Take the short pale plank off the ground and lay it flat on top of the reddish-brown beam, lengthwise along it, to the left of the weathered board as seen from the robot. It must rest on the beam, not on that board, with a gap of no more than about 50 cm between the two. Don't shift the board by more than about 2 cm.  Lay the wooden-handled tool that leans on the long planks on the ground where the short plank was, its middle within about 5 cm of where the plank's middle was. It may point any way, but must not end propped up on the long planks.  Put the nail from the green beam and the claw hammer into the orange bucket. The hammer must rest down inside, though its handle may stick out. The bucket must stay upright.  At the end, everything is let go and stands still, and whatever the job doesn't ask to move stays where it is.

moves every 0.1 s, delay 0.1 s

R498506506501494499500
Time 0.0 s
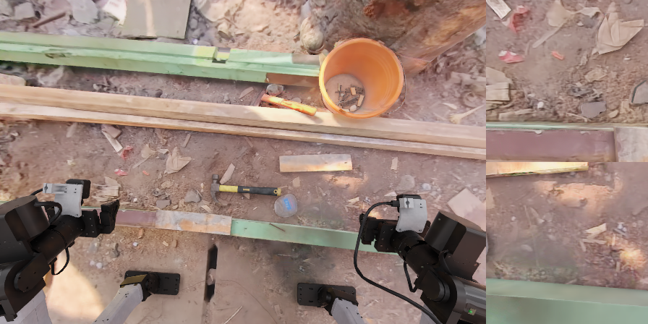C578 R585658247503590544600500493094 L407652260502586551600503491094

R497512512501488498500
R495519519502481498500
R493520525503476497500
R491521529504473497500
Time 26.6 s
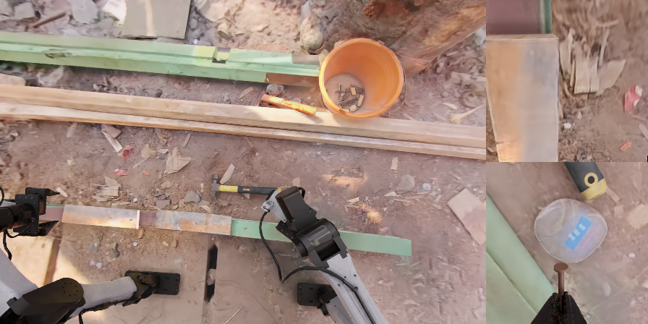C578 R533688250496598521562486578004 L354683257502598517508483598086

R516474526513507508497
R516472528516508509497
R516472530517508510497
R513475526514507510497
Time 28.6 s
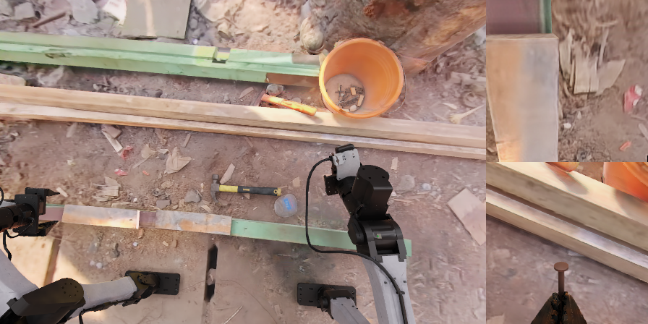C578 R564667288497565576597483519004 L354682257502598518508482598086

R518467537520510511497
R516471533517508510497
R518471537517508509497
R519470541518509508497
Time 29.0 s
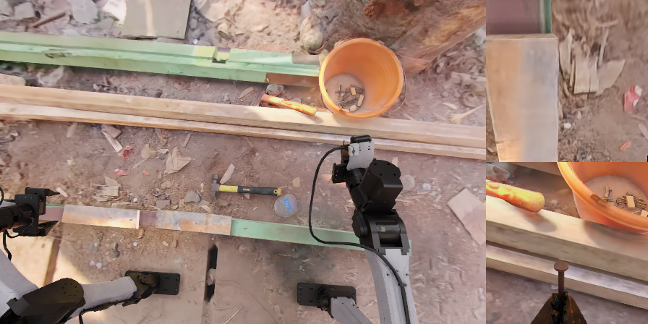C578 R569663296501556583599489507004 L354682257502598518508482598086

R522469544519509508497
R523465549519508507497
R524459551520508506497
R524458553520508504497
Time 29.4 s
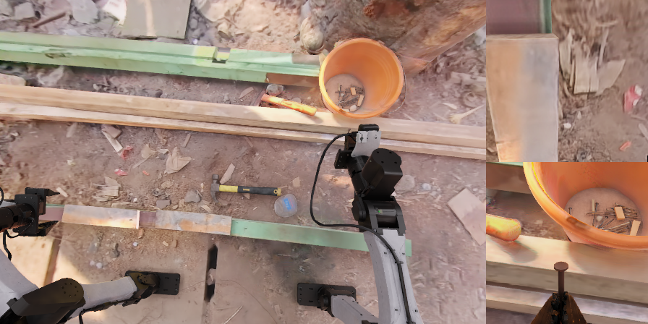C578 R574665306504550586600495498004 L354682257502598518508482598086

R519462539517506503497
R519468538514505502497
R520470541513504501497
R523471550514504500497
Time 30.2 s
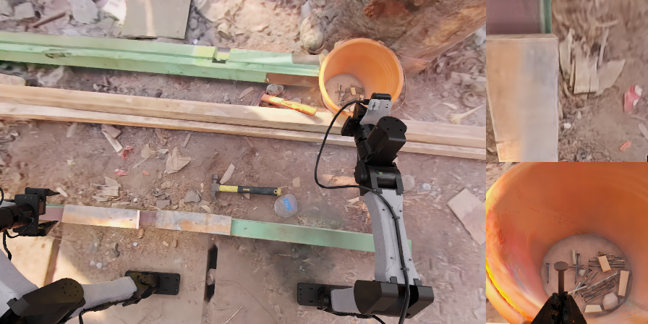C578 R583664329510540591599500489004 L354682257502598518508482598086

R523484548509503499497
R524490546507503499497
R520490536505502499497
R518494532504502499497
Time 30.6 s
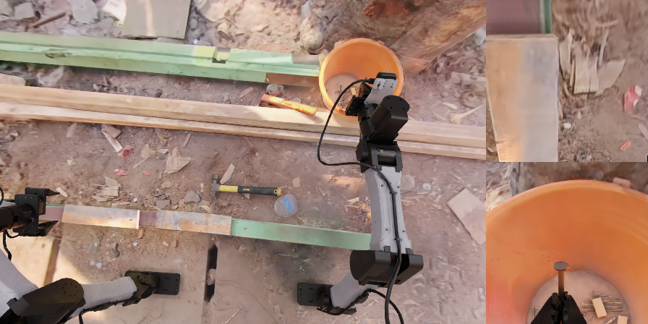C578 R588663344512535593599500487004 L354682257502598518508482598086

R519497531503502499497
R518507531501502500497
R518520528
R515531518495502500497
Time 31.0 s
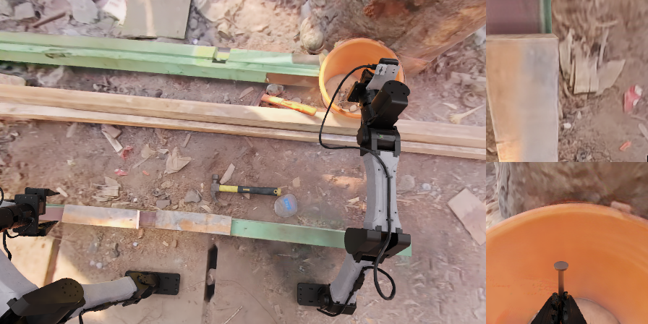C578 R591664355513532594599501486004 L354682257502598518508482598086

R513531511495501500497
R511523506496501500497
R510507504
R510501505501501500497
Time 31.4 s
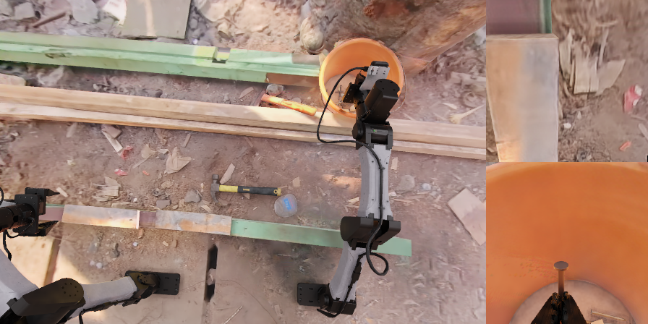C578 R592677358513540591599500486004 L354682257502598518508482598086

R510500505
R510502505501501500497
R510505504
R510507504
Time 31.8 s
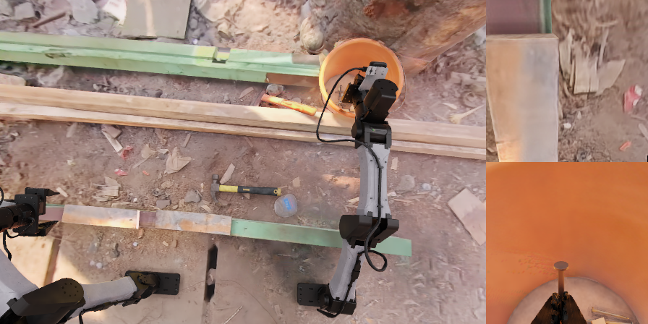C578 R592679359513541590599500486004 L354682257502598518508482598086

R510507503500501500497
R510507504
R510509504
R510506504
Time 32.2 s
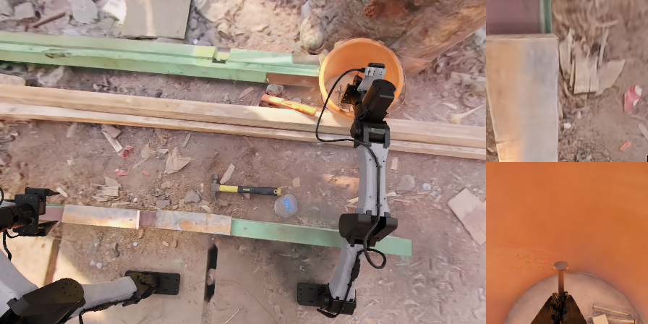C578 R592682359513542590599500486004 L354682257502598518508482598086

R510500503
R510499503
R510499503
R510499503
R510499503
R509499503
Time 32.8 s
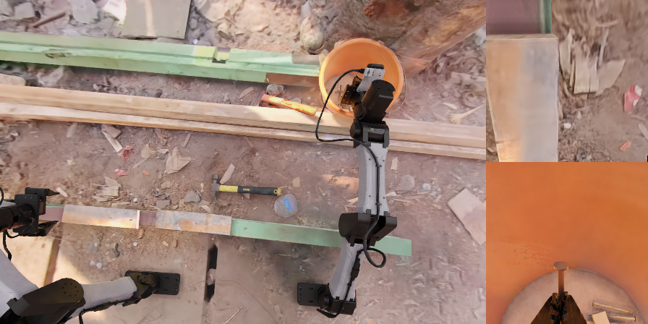C578 R593683359513543589599500485004 L354682257502598518508482598086

R506498503
R501493503
R499493503
R499493502
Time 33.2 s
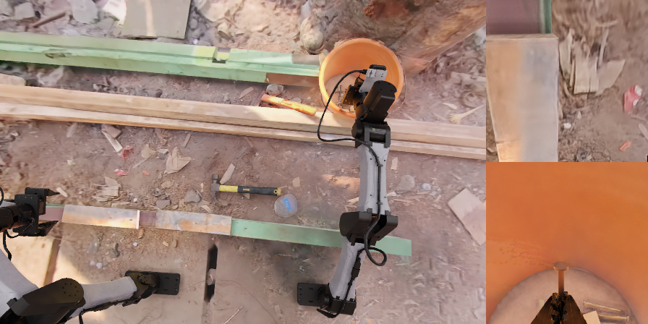C578 R595684360514543589599500484004 L354682257502598518508482598086

R499494501
R498495500
R498495500
R499497500
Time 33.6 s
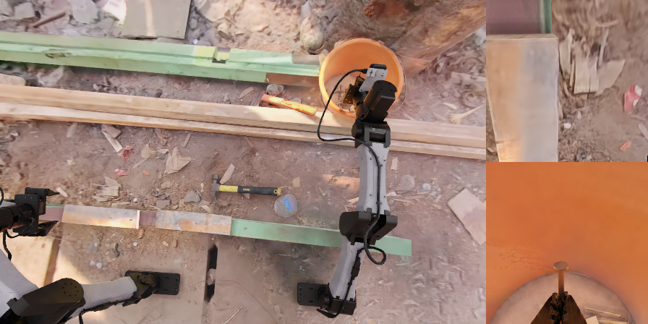C578 R595684360514541590599501484004 L354682257502598518508482598086

R498497499
R499497499
R499497499
R499497499
R499497499
R500498499
R500498499
R500498499
R500498499
R500498499
R500498499499500500519
R500498499499500500519
R500498500500500500515
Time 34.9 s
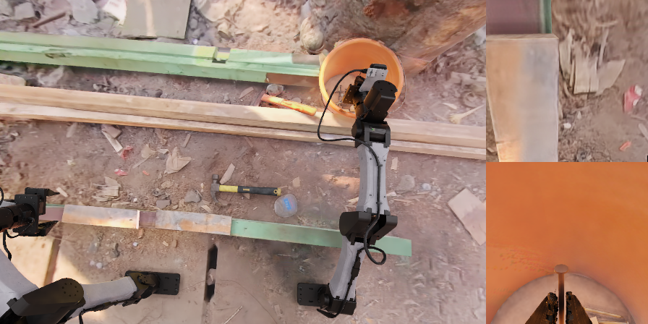C578 R595683360514541590599501484015 L354682257501598518508482598086

hold
hold
hold
R499484497502500499500
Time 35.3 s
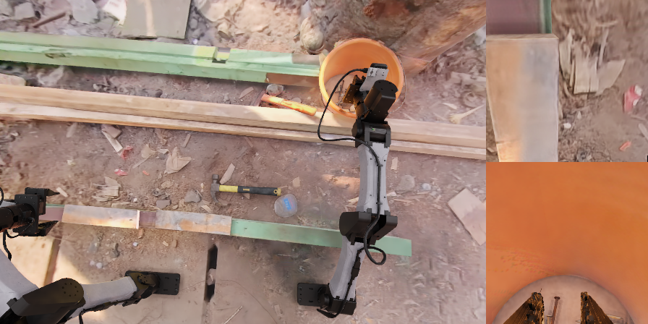C578 R595683360514541590599501484022 L354682257501598518508482598086

R499468494504500499500
R495450489506499499500
R492430483508497498500
R482432474505493497540
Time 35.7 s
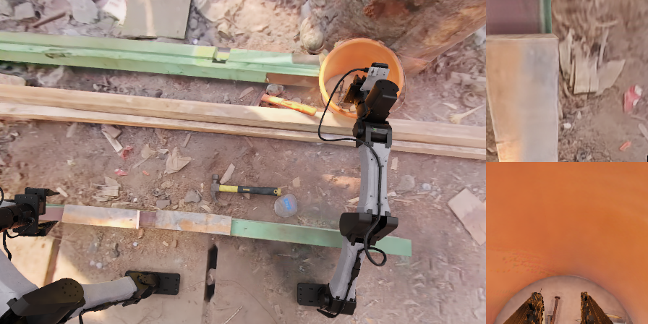C578 R595679359514540590599501484022 L354682257501598518508482598086

R473447467500489497540
R472472469496488497527
R468494471491486498507
R462511471487484498500
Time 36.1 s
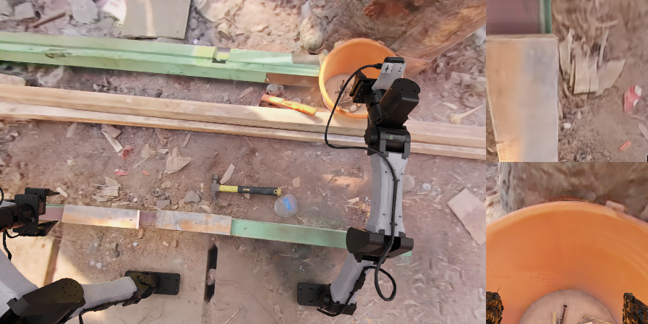C578 R591660351509536593600499490066 L354682257501598518508482598086

R462517473486485498500
R458512469486484498500
R457504465487483497500
R462501466489485498500
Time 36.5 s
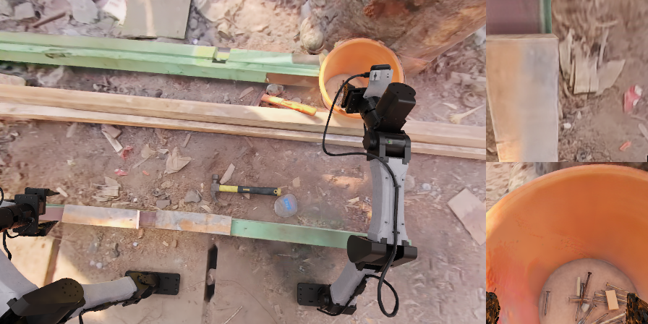C578 R582664344499548588600497503068 L354682257501598518508482598086

R461501464488484498500
R460504462487484498500
R464508465487485498500
R462515465485483498500
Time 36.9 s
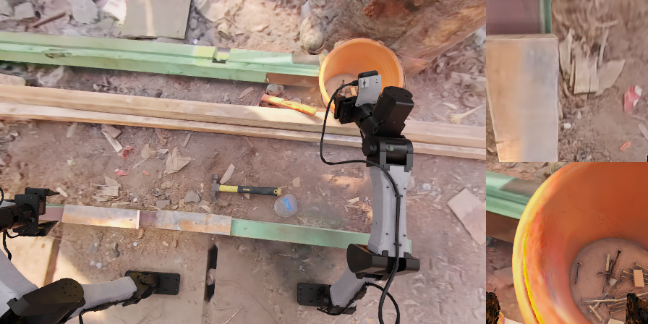C578 R573663335489556582599496516068 L354682257501598518508482598086

R461520466484482498500
R469517473488486498500
R474518482491487499500
R479521490493489499500
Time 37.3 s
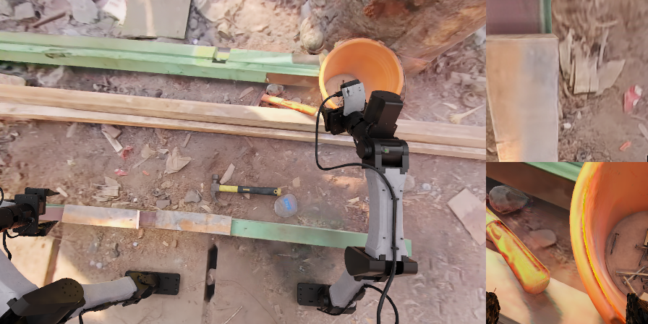C578 R565668328480567572596497529068 L354682257501598518508482598086

R483525494493490499500
R485523496493492500500
R486527499493493500500
R487530502494494500500
